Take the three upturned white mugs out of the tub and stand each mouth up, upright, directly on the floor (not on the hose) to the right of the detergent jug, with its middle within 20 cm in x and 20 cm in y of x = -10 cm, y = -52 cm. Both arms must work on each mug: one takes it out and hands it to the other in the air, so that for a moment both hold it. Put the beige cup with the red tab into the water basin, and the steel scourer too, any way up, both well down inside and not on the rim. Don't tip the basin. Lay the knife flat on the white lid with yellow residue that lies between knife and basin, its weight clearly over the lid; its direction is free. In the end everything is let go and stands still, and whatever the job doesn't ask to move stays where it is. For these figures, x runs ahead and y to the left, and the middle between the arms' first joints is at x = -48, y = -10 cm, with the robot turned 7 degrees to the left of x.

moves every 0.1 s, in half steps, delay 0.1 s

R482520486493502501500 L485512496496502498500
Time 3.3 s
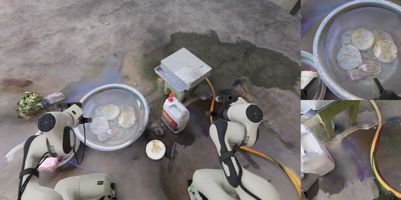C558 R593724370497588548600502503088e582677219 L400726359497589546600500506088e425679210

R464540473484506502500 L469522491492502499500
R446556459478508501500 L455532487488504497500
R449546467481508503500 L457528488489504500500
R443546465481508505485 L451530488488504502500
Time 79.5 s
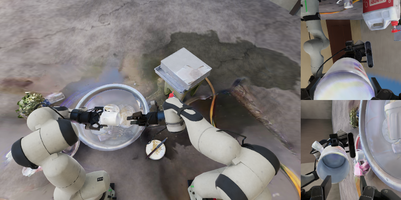C558 R465735363404529503529596496051e576650275 L439734366599492489510489599083e404656302

R463510521506508502500 L540474513503486499490
R470508520506508502500 L536478513503486499490
R474506519507508503500 L530482515503484499490
R477506518508508501500 L529482514503484499490
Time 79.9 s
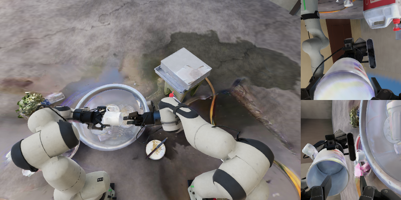C558 R459736364404528503528596496051e574650279 L444733365599491489510488599083e406655299

R478506517506508501500 L529482514503486499490
R478508517506508501500 L529480514502486501490
R483506514506508502500 L524482515502486501490
R489504515506510502500 L520482515502486501490
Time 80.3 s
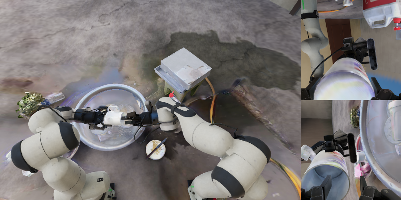C558 R457737364404529503529596496051e574650281 L446732365599491489510488599083e407655299

R496504515506510501500 L513484514503486499490
R497504516506508501500 L511484516503486499490
R498502514506508501500 L511486516503486499490
R498502514506508501500 L511486516503486499490
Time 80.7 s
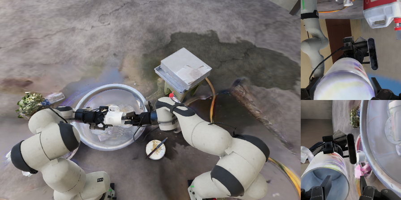C558 R456737365404528503528596496051e573650282 L446732365599492489510488599083e407654298

R499502513506508501500 L511486516503486499490
R499502513506508501500 L511486516503486499490
R499502513506508501500 L511486516503486499490
R499502513506508501500 L510488511502488501490
R499502513506508501500 L507490505502492501490
R498502510506506501500 L503492503
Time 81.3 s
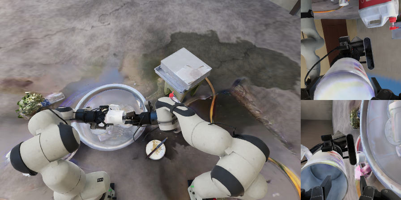C558 R456737365404528504528596497051e573650282 L448731367599491493505488599083e408654296

R499502506 L498494504
R501500507 L498498506
R503500508 L498500506
R503498508 L498500506
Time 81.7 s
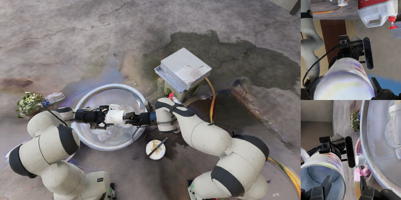C558 R456738365404529506529596498051e573650282 L448730366600492494505487599083e408653294

R503498508 L498500506
R503498508 L497500503
R503498508
R503498508
R502500505
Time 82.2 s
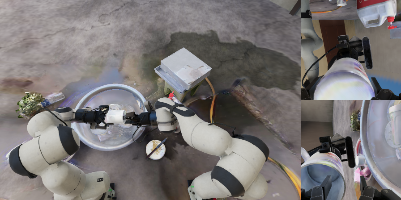C558 R456738366404529507528596498051e573650282 L448730367600492495504487599083e408653294

hold
hold
hold
hold
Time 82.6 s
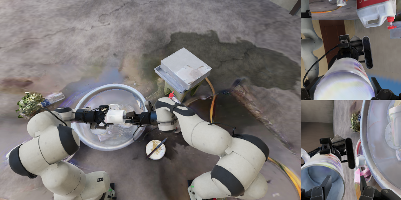C558 R456738366404528507528596498051e573650283 L448730367600492495504487599083e408653294

hold
R496498500500500511500
R493496501500500520500
R492496499502498527500
R495502496501498529500
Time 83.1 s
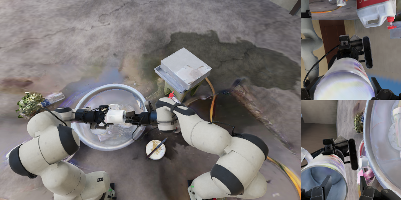C558 R454736367403522508522598499051e573650285 L448730367600492495504487599083e408653294

R500504496500498520460
R503504493499498513460
R506498492499498506460
R504490491500498504465
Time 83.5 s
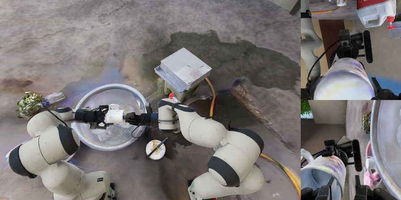C558 R454738367401515508515599499027e572651289 L448730367600492495504487599083e408653294

R507488490500498504480
R508496491499498502491
R509498489499498502493 L501496498
R509498489499498502493
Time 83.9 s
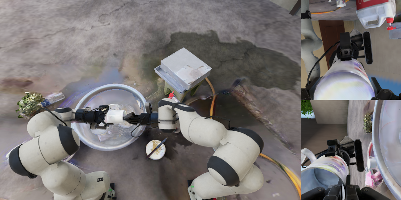C558 R453737368401513508513599500006e572651290 L448731367600492496503487599083e408653294

R509498489499498502493
R509498489
R509498489
R509498489
R508498491
R508498491
R508500491
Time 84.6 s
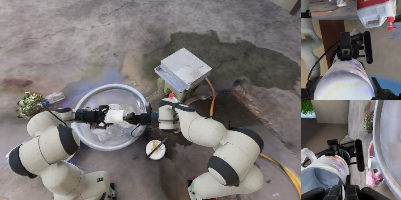C558 R453737367401512508512599500006e572651290 L448730367600492495504488599083e408653294

R508500492
R508500492
R508500492
R508500492
R508500492
R508500492
R508500492
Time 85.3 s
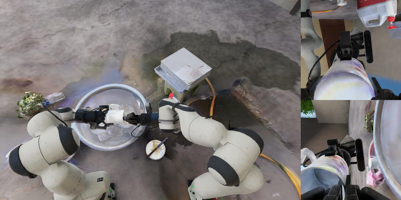C558 R454737367401512508512599499006e572651290 L448730367600491495504488599083e408653294

R507500494 L497502503
R504502495 L496502505
R504502495 L494502504
R503502497 L494502504
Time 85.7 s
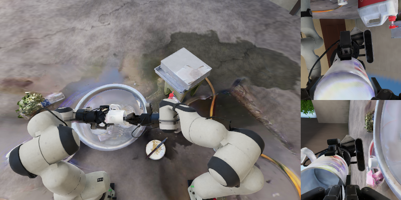C558 R454737367401512508512599500006e572651289 L449730366599491494505488599083e408653294

R503502497 L494504504
R503502497 L494504504
R503502497 L493504506
R503502497 L493504506
R503502497 L493504506
R503502497 L493504506
R502502496 L493504506
L493504506
L493504506
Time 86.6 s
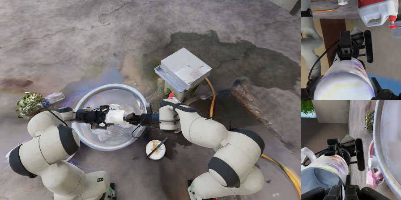C558 R454737367401512508512599500006e572651289 L449730366599491494505488599083e408653294

L493504506502496501514
L493504506502496501505
L493504506502496501505
L493504506
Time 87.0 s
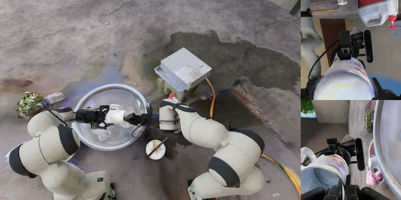C558 R455737366401512508512599499006e572651289 L448730367599491495504487599086e408653294

R496490505 L500506500
R491484505 L505506498
R491484505 L508506497
R491486505 L508506497
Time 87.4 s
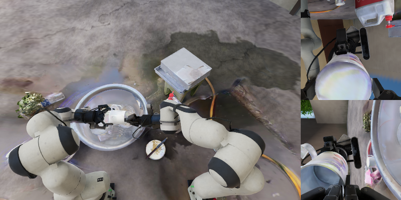C558 R456738366401513508513599499005e572651288 L447730367600491496503486599088e408653294

R491488505 L508506497
R491488505 L508504497
R491490505 L508504497
R502490505 L477506499
R512490503 L445508500
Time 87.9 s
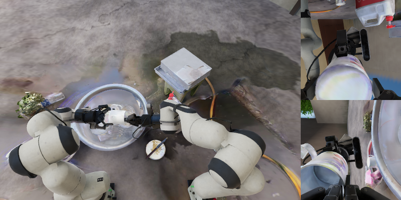C558 R455738366401513508513599499005e572651288 L447730367600491496503486599088e408653295

R515490504 L436508501
R543488501501498498495 L425510496500504504500
R570488495499498497495 L424514489503510508500
R592484494500500496495 L426514484504512511500
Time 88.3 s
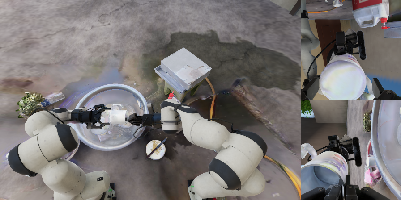C558 R458738366401514507514599499005e573650286 L440731369600491499500487599088e406654296

R580482495 L442512484502512510500
R582482492501500494495 L443514480503512512500
R584486488499500491495 L443516476504514515500
R592488489499500487495 L438516473505516518500
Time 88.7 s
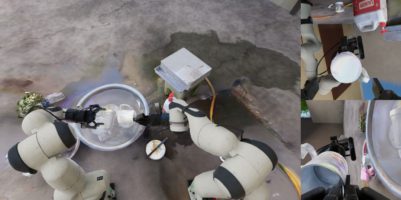C558 R470737365402518507518598498005e576650278 L432733369600496497502486599088e404655299

R575488493499500491495 L446512474505514513500
R577486494501500492495 L443514476506514516500
R580488491500500489495 L442518473507514518500
R590490493501500487495 L438520471508516521500
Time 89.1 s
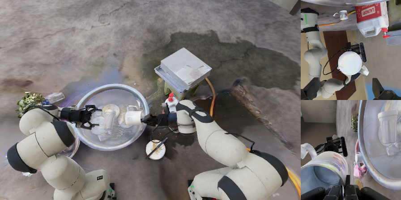C558 R484738364404527506527596497005e579651267 L424735367600504493507483598088e402656299

R574486495501500492495 L447516475505514518500
R577484494501500492495 L445518476505514519500
R579486493500500489495 L441522475507514520500
R588486492499500487495 L436526472508516523500
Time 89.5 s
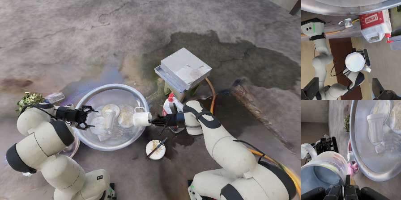C558 R496739363406535506535594497005e581652260 L418737365599512489513480597088e401656299

R571482496501502492495 L444522478505512519500
R574480495501502492495 L442522477506512522500
R577484492502500490495 L440524477505514524500
R588484492501498487495 L433526473507514525500
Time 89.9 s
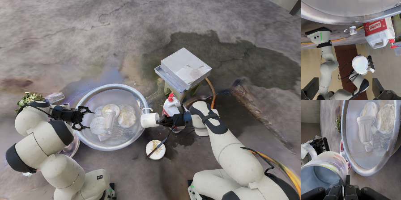C558 R508740361410542506542591496005e581654253 L412740364597521486518478596088e400656300

R571482496501500492495 L442520477506512522500
R573480497501500492495 L440520478506512522500
R578482496502500490495 L438524478506512522500
R587484494503500488495 L432526475507514525500
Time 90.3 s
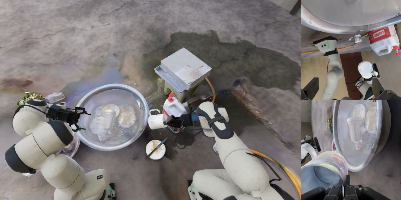C558 R519740360413548506548587495005e581656248 L406742362594529484523477595088e400656299

R571480498503500493495 L442520477504512521500
R572480498503500493495 L440520477506512522500
R578482496502500490495 L436520477506514522500
R589484497501500487495 L430522474507514525500
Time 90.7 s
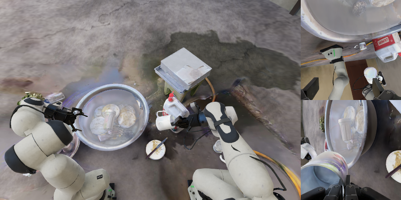C558 R531741359417555505555584495005e579658245 L399745361591538482528476593088e400656299

R572478500502500490495 L439516476504512521500
R573476503504500491495 L436518477506512522500
R578476505503498488495 L435518474505512524500
R590478504502498486495 L429522474506514527500
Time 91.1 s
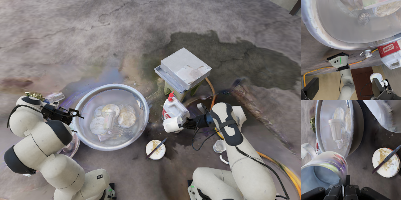C558 R543742357421561505561579494005e577659242 L392748360586547480534475591088e400656299

R570474508502498490495 L440514477504512521500
R574476510502498490495 L439512476506512522500
R579482510503498488495 L433514473507512525500
R589486510502498486495 L428516471508514527500
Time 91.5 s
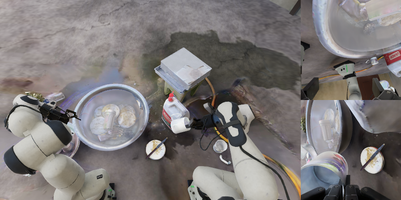C558 R554743356427568505568573493005e575659242 L386751358581555479540476589088e399656299

R597490513501498483495 L422514469508514527500
R600494517501496483495 L420512468509514530500
R594496519501496483495 L424510469508512527500
R596502526499494482495 L423508467509514530500
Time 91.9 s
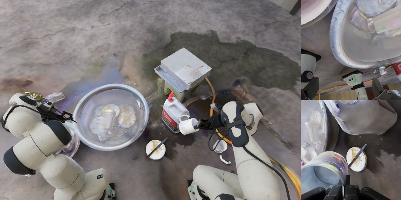C558 R568744356435576506576565492005e574659243 L376755357573564477547477585088e399656298

R598510531500494480495 L423508467509514530500
R589514536499494482495 L429504467509514530500
R589524547500492480495 L427504467509514530500
R591532552499492476495 L424506463511514531500
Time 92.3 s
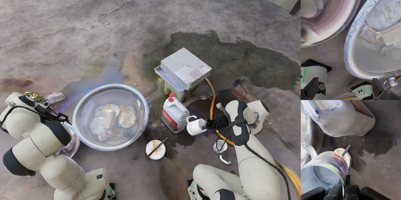C558 R580746356445583505583555490005e573658246 L366759355563574477553480582088e399656297

R582532553501490478495 L433506463510512528500
R576540561499490476495 L434506461510512528500
R571548568498490473495 L433508458510512528500
R562548568498490473495 L439506461510512526500
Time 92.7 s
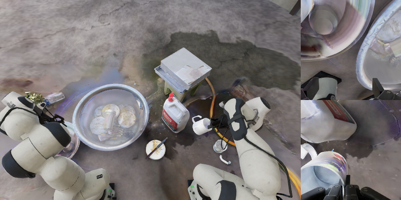C558 R592752361458591505590542490005e574655253 L355763353551583478560484578088e400655295

R553556575498492473495 L440504461510512526500
R545562583497492472495 L440504461509514525500
R541568587496494470495 L440504461508514527500
R529552574496494479495 L456498466506512522500
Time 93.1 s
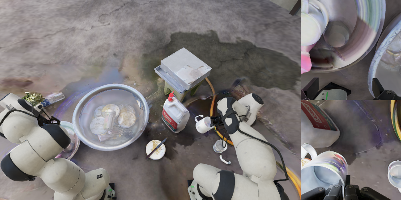C558 R598759367471596504595529491005e575653260 L348765352542588480564486575088e400654293

R525558574496494479495 L456498466507510520500
R528562577497494477495 L451500466508512523500
R529572584497496472495 L441502464509512525500
R520558574495496481495 L454498465507510520500
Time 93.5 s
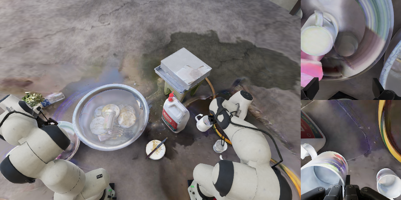C558 R602768375487599503599513491005e577650270 L340768350532593482569491572088e401654291

R516568570496496485495 L458500467507510520500
R518576569496494485495 L455504468507512520500
R522588570496494483495 L451508468508512523500
R516600564497494488495 L453516467506512522500
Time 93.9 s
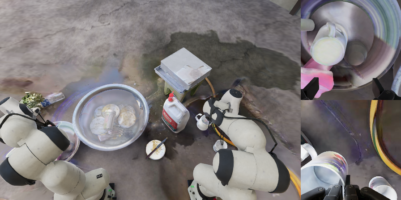C558 R604776380496600501599504490005e579650279 L334771349525595484571493570088e401653290

R509610556497496492495 L460520467507512520500
R505610548497496497495 L465522470505510518500
R504588541 L472512473504510515500
R502578536 L480512476502508512500
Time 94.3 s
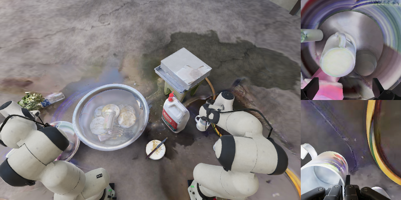C558 R606789384502600500600498490005e584650291 L329776347517598486573497568088e401653290

R501568533 L483512478501508509500
R500560530 L485512480501506509500
R499556528 L485514480499506506500
R500552526 L485512480499506506500
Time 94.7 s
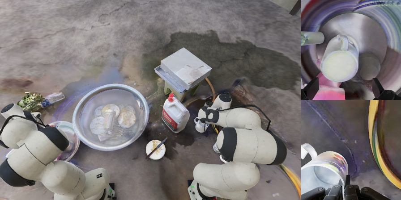C558 R606797385502600499600498490005e587652299 L328780346515598488574497567088e401653290

R500548526 L484510482498506506500
R501544524 L483510484498506506500
R502542525 L482508486498506506500
R502540525 L480508485498506506500
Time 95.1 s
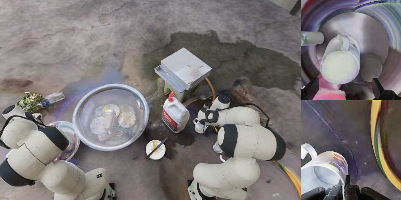C558 R605801386502600499600498490005e589653302 L328782346514598488574498567088e400653290

R503540523 L482508486498506506500
R503536523 L482506486498506506500
R503532523 L484502487498506506500
R503526523 L484500487498506506500
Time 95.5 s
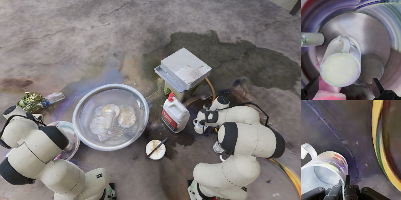C558 R605803386502600499600498491005e590653305 L328784346514598487575498567088e400654291

R503524523 L484496487498504504500
R504522521 L484496487498504504500
R504522521 L484496487498504504500
R504522521 L486496487498506504500
R504522521 L486496487498506504500
R504522521 L486496487498504504500
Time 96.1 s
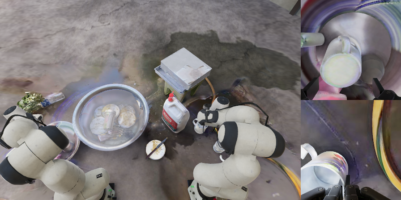C558 R605804386502600500600498491005e590654305 L328784345514598487575498567088e400654291

R503522519 L486496487498504504500
R501520513 L486496487498504504500
R499514506 L486496487498504504500
R497506501 L486496487498504504500
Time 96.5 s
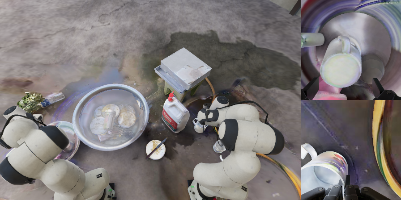C558 R606806389501600500600499491005e592655308 L328784345514598487575498567088e400654291

L486496487498504504500
R496494494 L485496489498504504500
R496494494 L489496491
R496494494 L493496495
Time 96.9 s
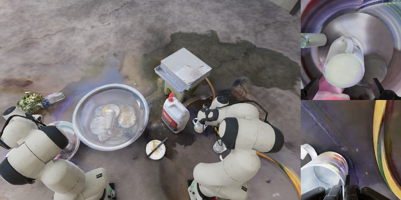C558 R606807389501600499600499491005e592656310 L326784344513598487575499566088e400654291

R496494494 L497496497
R496494494 L498496499
R496494494 L498496499
R496494494 L498496499
R496494494 L498496499
R496494494 L498496499
R498494495 L498496499
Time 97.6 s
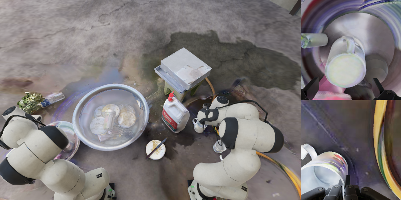C558 R606807389501600499600499492005e592656310 L326784344512598487576499566088e400654291

R501494494
R503494493
R503494493
R503494493501500498531 L502496501
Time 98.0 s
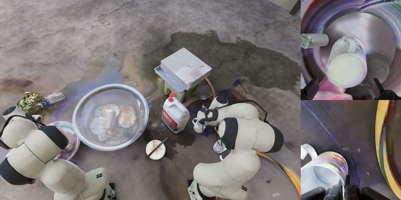C558 R605807389501600499600499493005e592656310 L326784344512598486576500565088e400654291

R503494493501500498531 L502496501
R502494496501500498531 L502496501
R501496498501500498519 L502496501
R501498498501500498507 L502496501
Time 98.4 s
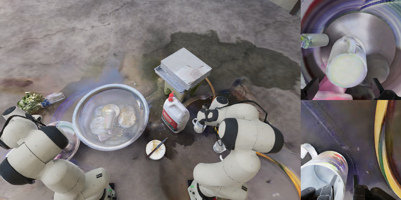C558 R606807389501600499600499493032e592655309 L326784344512598486576500565088e400654291

L502496501
L502496501
L502496501
L502496501
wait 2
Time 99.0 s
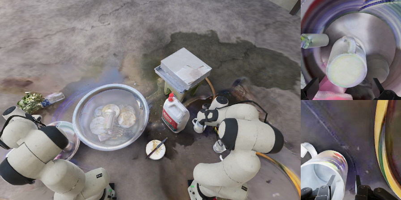C558 R606807388502600499600498493036e592655309 L326784344512598487576500565088e400654291

hold
R499480502 L500520500
R499460502 L497542501
R500462500 L497542501
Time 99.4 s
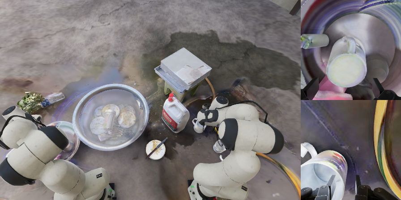C558 R606805389502600500600498493036e591655308 L326784344511599487576500565088e400654291

R497454497 L497554501
R494454493 L497560501
R492458492 L497560503
R490470493498502506500 L498552504
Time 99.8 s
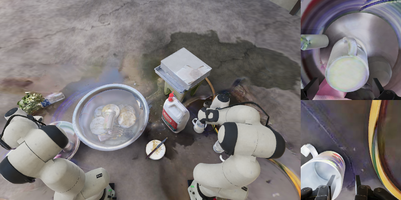C558 R607799389504600501600496493036e589653304 L325787343510599486576501565088e399654292

R487474494497502507500 L499546506
R485478494497502507500 L501542509
R485480496497500507500 L501540509
R485478496497500507500 L501542509
